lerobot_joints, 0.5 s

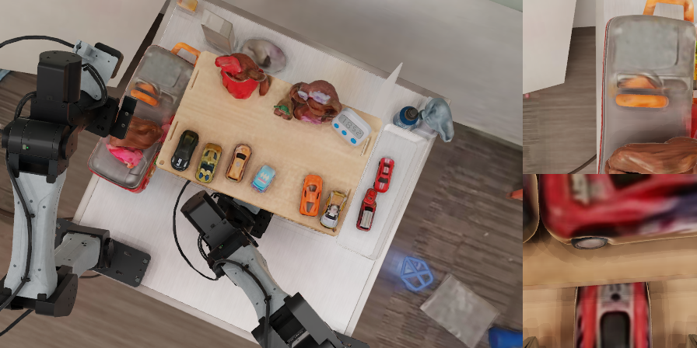R joints 62 96 41 -17 35 59, 227 -6 26, 63 -4 -78, -5 -100 1, 60. L joints 13 76 97 -84 7 12, 274 273 313, 46 -2 -89, -1 -100 1, 97. Camera 181 -43 1567, 5 2 -100, 38 -93 0
{"right_j1.pos": 61.9, "right_j2.pos": 95.8, "right_j3.pos": 41.1, "right_j4.pos": -16.8, "right_j5.pos": 35.1, "right_j6.pos": 58.8, "right_grip.pos": 61, "left_j1.pos": 13.0, "left_j2.pos": 76.5, "left_j3.pos": 97.0, "left_j4.pos": -83.6, "left_j5.pos": 7.0, "left_j6.pos": 12.0, "left_grip.pos": 99}

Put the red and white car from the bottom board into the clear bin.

{"right_j1.pos": 61.9, "right_j2.pos": 95.7, "right_j3.pos": 41.0, "right_j4.pos": -16.4, "right_j5.pos": 35.4, "right_j6.pos": 58.6, "right_grip.pos": 0, "left_j1.pos": 13.0, "left_j2.pos": 76.5, "left_j3.pos": 97.0, "left_j4.pos": -83.6, "left_j5.pos": 7.0, "left_j6.pos": 12.0, "left_grip.pos": 100}
